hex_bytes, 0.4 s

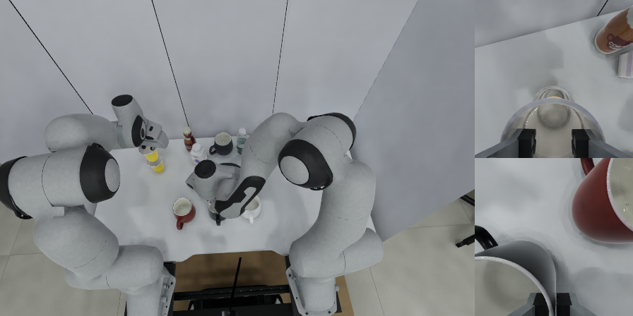R -136 1023 432, -6 100 5, -83 -7 56, 6. L -399 922 630, 0 100 0, 98 0 -20, 29. Camera 1105, -2 85 53, 100 2 0

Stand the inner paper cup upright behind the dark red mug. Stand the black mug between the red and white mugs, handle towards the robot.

8028017FA800800800FFF800800800800800800896
